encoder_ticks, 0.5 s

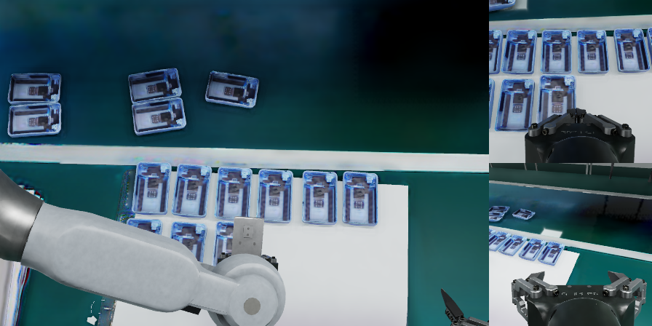R joints -121 72 70 134 19 -32 -38, 295 -339 180, 77 23 -60, 28 -96 -1, 102. L joints -6 -67 83 -115 -138 -15 -74, 341 -7 58, 34 -2 -94, -5 -100 1, 2. Camera 154 -5 1020, 35 1 -94, 3 -100 0
668,2869,2849,3573,2266,1687,1614,102,1976,1283,2996,745,479,1882,1204,2

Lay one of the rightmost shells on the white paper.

668,2869,2849,3573,2266,1687,1614,102,1965,1262,3016,751,464,1840,1203,0
